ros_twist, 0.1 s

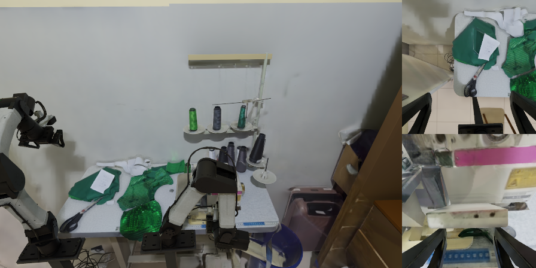R 127 -427 69, 92 -4 -39, -5 -100 -2, 57. L 274 265 396, 44 -1 -90, -1 -100 1, 98. Camera -509 -311 886, 86 -6 -51, -8 -100 -1

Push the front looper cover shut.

right_twist: {linear: {x: 0.088, y: -0.014, z: 0.040}, angular: {x: -0.03, y: -0.15, z: -0.01}}
right_gripper: {position: 0.057}
left_twist: {linear: {x: 0.000, y: 0.000, z: 0.000}, angular: {x: 0.00, y: 0.00, z: 0.00}}
left_gripper: {position: 0.098}
